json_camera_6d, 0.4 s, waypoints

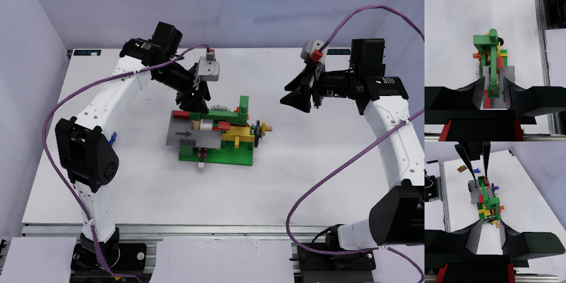R 184 -120 812, -87 -12 47, 35 -82 45, 38. L -13 -103 885, 81 36 47, -10 87 -48, 42. Camera 955, -2 -48 -88
{"right": {"position": [0.184, -0.120, 0.812], "rotation": [-0.332, -0.560, -0.759, 0.354, -0.820, 0.450], "gripper": 0.038}, "left": {"position": [-0.013, -0.103, 0.885], "rotation": [0.584, -0.339, -0.738, -0.101, 0.871, -0.481], "gripper": 0.042}}

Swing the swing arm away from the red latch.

{"right": {"position": [0.184, -0.120, 0.813], "rotation": [-0.336, -0.557, -0.759, 0.360, -0.821, 0.443], "gripper": 0.039}, "left": {"position": [-0.005, -0.099, 0.884], "rotation": [0.590, -0.337, -0.733, -0.099, 0.871, -0.480], "gripper": 0.042}}
